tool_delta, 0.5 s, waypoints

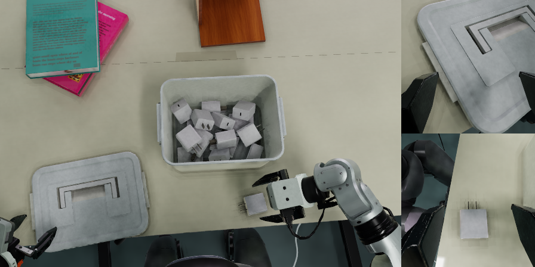R 123 821 94, -75 65 -12, -21 -6 98, 63. L -347 874 49, 40 61 69, 92 -22 -33, 78. Camera 918, 0 96 28, 100 0 0

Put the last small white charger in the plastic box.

R475499512502497502501 L500500500500500500501
